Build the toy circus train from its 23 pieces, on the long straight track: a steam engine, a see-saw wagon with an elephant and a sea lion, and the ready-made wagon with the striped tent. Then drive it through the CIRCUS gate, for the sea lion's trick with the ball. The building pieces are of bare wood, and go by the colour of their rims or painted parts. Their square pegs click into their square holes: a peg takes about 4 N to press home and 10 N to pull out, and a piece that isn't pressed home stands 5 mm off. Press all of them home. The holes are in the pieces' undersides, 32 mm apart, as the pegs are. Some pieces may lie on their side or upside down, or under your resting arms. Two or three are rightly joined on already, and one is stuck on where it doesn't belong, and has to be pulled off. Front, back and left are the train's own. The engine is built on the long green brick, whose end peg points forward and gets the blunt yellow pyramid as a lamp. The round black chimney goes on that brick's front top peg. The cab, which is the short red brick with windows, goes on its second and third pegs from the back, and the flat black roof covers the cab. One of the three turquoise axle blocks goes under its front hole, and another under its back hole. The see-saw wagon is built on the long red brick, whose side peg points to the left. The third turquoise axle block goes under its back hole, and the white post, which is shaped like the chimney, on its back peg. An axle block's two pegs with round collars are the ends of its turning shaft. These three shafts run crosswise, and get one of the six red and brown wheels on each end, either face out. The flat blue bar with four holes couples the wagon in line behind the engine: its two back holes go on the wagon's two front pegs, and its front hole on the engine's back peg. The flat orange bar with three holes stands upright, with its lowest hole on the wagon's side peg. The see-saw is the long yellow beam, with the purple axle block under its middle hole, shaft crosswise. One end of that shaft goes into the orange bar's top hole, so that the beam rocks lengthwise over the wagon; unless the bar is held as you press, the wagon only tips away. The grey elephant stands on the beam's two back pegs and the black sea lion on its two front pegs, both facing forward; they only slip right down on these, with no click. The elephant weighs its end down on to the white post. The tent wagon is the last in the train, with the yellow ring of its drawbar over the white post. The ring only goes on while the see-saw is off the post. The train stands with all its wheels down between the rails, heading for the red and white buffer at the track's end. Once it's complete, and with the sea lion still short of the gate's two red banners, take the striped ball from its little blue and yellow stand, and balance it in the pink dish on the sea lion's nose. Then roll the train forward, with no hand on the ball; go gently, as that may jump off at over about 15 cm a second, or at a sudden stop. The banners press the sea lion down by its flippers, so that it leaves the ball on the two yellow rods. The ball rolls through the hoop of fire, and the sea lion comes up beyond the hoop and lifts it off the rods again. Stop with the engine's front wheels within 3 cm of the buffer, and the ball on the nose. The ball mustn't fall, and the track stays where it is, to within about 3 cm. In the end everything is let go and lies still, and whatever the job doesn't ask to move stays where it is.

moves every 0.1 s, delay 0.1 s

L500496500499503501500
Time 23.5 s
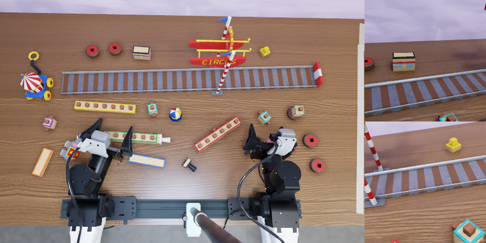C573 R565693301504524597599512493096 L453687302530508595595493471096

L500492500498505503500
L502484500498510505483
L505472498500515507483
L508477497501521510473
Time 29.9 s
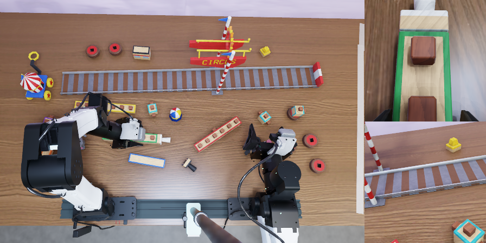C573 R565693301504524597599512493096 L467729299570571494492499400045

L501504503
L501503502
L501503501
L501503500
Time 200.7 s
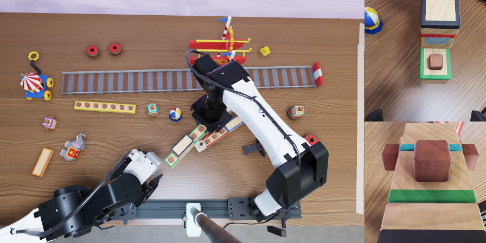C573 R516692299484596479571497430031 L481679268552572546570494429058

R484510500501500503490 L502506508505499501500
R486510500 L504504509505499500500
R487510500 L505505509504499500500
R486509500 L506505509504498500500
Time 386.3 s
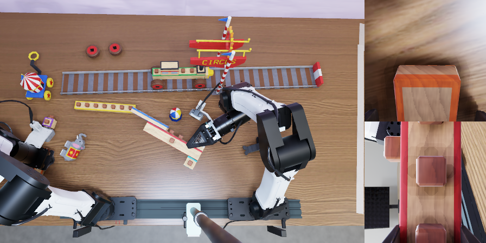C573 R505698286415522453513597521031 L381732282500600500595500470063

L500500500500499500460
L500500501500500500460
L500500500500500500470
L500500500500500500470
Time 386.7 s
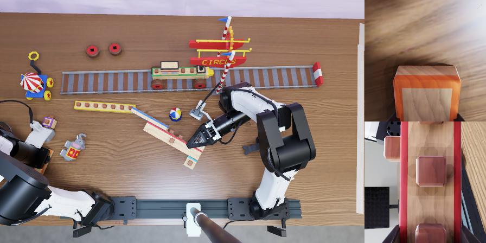C573 R505698286415522453513597521031 L381732282500600500595500470030

L500500500500500500470
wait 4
L500490500
L501480500
L505465500
L508450502502501501490
L518448504503502501490
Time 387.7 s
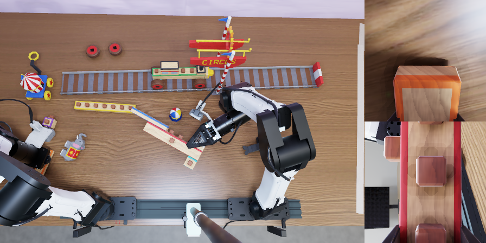C573 R505698286415522453513597521031 L383729282502600499595497470030

L530455503503502500490
L541465501502502498490
L533478498
L534481495
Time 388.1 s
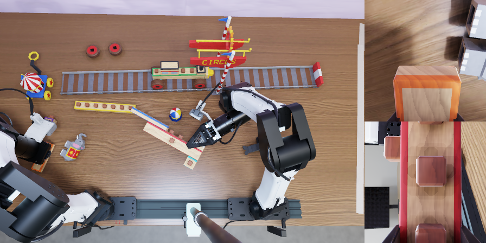C573 R505698286415522453513597521031 L390716285500600503594501466030

L536482496501499498490
L542478498502500498490
L532480498
L532481497502499498490
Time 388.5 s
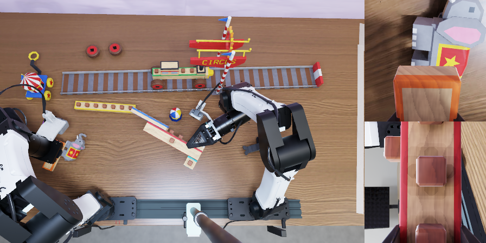C573 R505698286415522453513597521031 L401711285501600504593500464030

L535483497
L543481498502500498490
L533483497502499498490
L532483496502498498490
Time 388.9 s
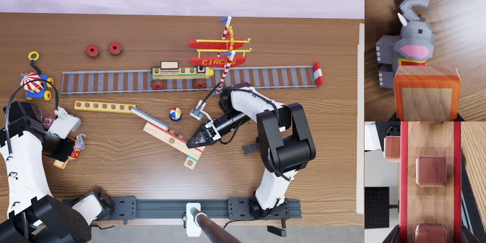C573 R505698286415522453513597521031 L412706286503600506592500462030

L534484496502498498490
L541481498
L531484497502498498490
L530484496502497498490
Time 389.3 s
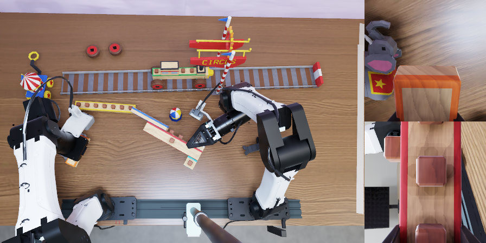C573 R505698286415522453513597521031 L424702287504600508591499459030

L531482498502496498490
L538478501504498499490
L527480501504497499490
L526479503505496499490
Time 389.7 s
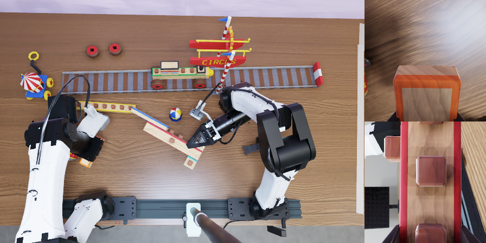C573 R505698286415522453513597521031 L435699286506600507590497457031

L529478504505496499490
L537475505506498500490
L526478505506497500490
L524478504506495500490
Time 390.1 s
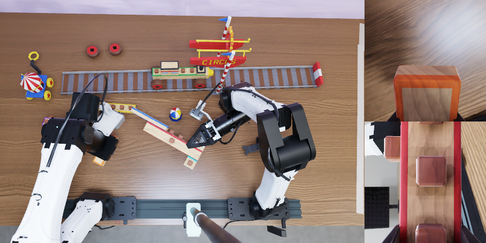C573 R505698286415522453513597521031 L447695287508599508589496454031

L526478505506495500490
L535475506507497500490
L524480507506496500490
L523482507505495500490
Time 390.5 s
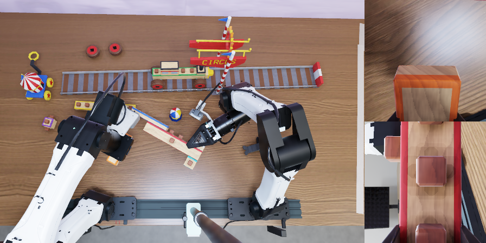C573 R505698286415522453513597521031 L458690286510599511588496452031

L525481508505495500490
L535477509506498500490
L526480509506497500490
L524481509506496500490
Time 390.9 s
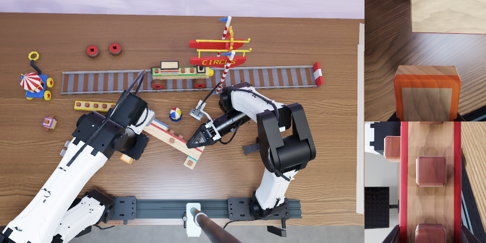C573 R505698286415522453513597521031 L469686287511599512587496452031

L526481509506496500490
L534478511507498500490
L526481510507497499490
L525482511507497499490
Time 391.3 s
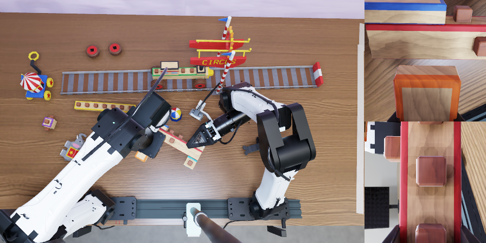C573 R505698286415522453513597521031 L480682288512598513587496451031

L528481511507497500490
L537478513507498499490
L527483511506498499490
L521489513506497499490
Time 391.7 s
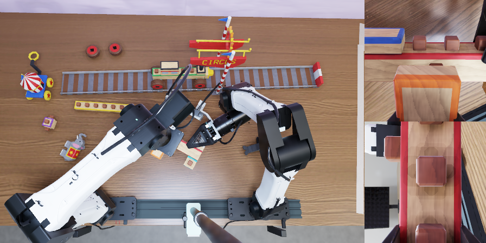C573 R505698286415522453513597521031 L491679289513598515586496450031

L518493515506497500490
L521494517507498500490
L515500518507499499490
L507502518507499498490
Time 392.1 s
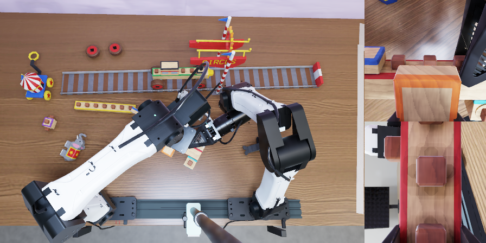C573 R505698286415522453513597521031 L497680291511598515587497451031

L501503518507499498490
L499505516507499499490
L498505516506499500490
L498501515506500499490
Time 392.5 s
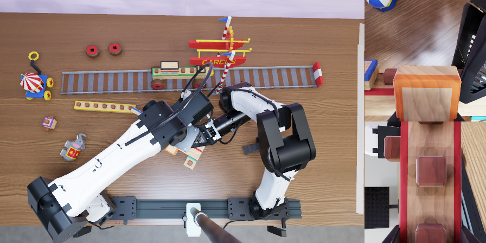C573 R505698286415522453513597521031 L499683292513598516587497451031

L498500515506500499490
L497502515506500500490
L497503514505500500490
L497502514505500500490
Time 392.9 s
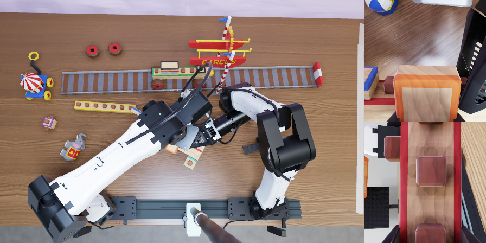C573 R505698286415522453513597521031 L499684293513598517587497451031

L497500513505500500490
L497498512505500500490
L497498511505500501490
L497497510505500501490
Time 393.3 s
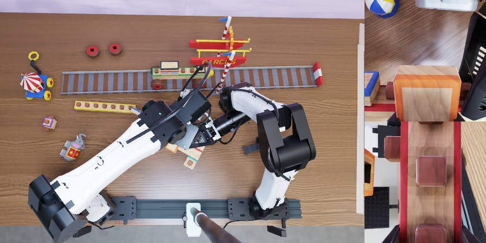C573 R505698286415522453513597521031 L499685294514598517587497451031

L497497510505500501490
L497497510505500501490
L497498509504500501490
L497498506
